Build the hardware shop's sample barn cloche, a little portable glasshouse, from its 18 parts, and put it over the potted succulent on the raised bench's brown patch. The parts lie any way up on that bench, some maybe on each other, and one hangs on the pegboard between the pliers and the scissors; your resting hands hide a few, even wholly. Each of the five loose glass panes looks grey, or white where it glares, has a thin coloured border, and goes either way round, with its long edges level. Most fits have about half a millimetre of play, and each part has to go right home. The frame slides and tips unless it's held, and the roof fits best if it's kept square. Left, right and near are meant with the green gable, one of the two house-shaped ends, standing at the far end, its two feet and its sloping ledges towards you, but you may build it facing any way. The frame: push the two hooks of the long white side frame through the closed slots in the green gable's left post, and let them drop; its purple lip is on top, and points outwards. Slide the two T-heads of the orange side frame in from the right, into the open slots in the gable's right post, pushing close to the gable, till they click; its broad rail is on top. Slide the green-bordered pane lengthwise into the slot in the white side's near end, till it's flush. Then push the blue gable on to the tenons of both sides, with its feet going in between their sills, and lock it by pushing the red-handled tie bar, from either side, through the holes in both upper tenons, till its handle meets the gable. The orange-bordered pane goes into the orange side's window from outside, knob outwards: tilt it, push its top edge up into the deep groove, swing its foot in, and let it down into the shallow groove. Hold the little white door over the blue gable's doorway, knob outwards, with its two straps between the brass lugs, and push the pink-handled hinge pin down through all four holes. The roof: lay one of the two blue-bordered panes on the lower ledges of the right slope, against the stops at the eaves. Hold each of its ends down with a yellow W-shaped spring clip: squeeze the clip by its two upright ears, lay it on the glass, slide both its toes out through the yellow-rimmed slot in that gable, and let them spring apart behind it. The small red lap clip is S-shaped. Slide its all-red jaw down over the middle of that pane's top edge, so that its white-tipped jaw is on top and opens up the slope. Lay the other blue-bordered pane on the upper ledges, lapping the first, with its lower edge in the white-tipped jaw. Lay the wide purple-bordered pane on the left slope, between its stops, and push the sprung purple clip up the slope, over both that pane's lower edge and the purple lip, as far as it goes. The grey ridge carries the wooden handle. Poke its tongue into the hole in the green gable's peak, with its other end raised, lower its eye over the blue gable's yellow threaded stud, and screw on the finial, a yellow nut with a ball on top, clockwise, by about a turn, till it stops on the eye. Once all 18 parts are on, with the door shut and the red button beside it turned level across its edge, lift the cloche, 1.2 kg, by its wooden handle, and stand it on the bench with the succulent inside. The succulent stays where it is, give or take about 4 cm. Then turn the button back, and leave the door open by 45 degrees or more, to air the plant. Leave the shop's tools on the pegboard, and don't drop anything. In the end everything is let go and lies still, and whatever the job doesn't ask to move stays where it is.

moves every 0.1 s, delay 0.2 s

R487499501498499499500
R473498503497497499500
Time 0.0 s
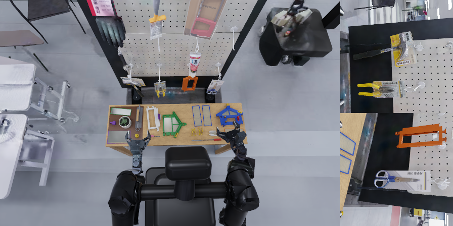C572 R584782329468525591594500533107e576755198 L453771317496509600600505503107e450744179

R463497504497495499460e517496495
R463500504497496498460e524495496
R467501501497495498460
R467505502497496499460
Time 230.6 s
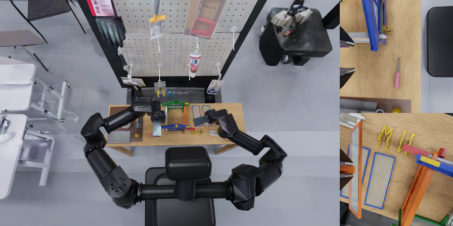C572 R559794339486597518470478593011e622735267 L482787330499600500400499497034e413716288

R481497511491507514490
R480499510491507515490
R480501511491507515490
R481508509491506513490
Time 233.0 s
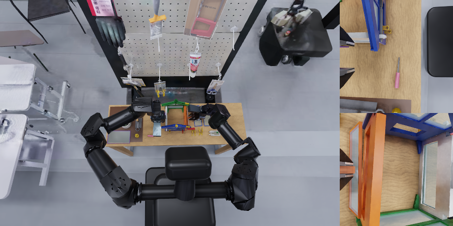C572 R536819345448586496493501600011e599749273 L482787330499600500400499497034e413716288

R499498502
R499498502
R499498501
R499498501
R499499501
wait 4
R496499501
R494499501
R493500501
R495500502
R495499503500501501490
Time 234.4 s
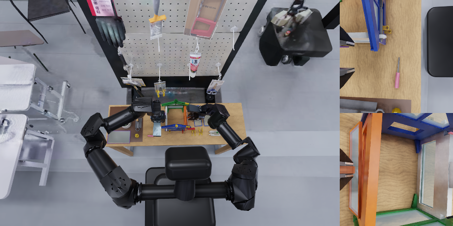C572 R534818346448585496493500600011e598750273 L482787330499600500400499497034e413716288

R496499502500503501490
R497499501500504500490
R498498500500503500490
R498498500500503500490
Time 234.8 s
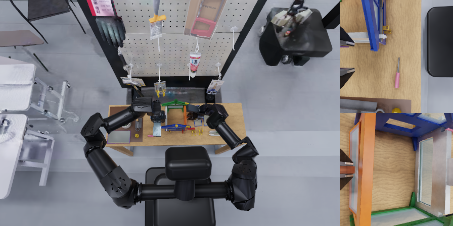C572 R533819346448585497496501600011e598750273 L482787330499600500400499497034e413716288

hold
hold
hold
hold
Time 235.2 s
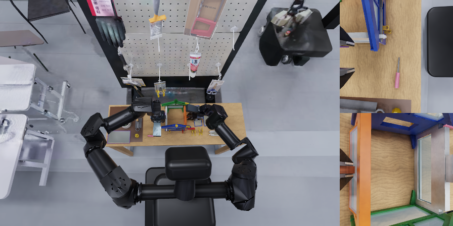C572 R532818346448586498498501600011e597751272 L482787330499600500400499497034e413716288

R498497501501500502490
R497495501501500503490
R496493500500500503490
R496493500500500503490
R497495500
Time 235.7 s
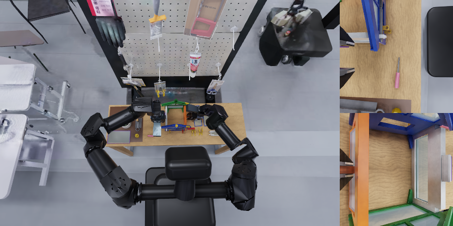C572 R531817346446584499498500600011e598751272 L482787330499600500400499497034e413716288

R499498500
hold
hold
R499499500500500502508
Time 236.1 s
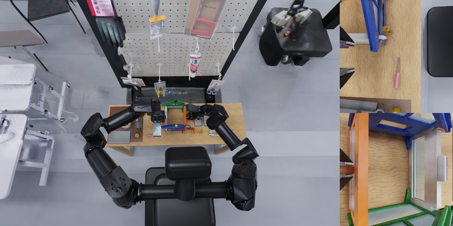C572 R531816346445583499498500600011e598751271 L482787330499600500400499497034e413716288

R498499500500500503500
R499500500500500503500
R499500500500500503500
R499500500500500503500
R499500500500500503500
